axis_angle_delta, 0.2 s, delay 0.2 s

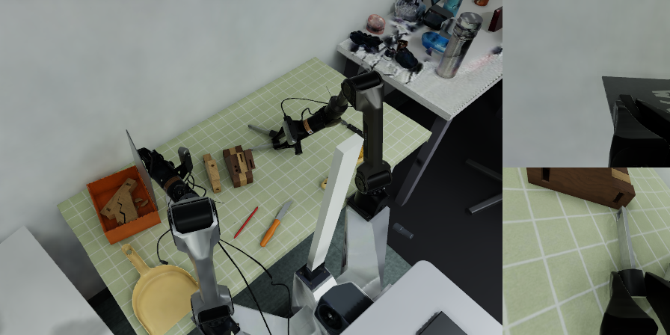R 365 -247 24, 50 57 -65, 87 -37 34, 28. L 453 195 224, 100 2 0, 0 -1 -100, 15. Camera -321 443 1147, 47 -39 -79, -64 -77 0

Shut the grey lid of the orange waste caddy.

right position: 0.0 0.0 0.0; gripper: 1.6
left position: 0.2 0.9 0.1; rotation: -0.96 0.27 -0.11 3.6; gripper: 1.0
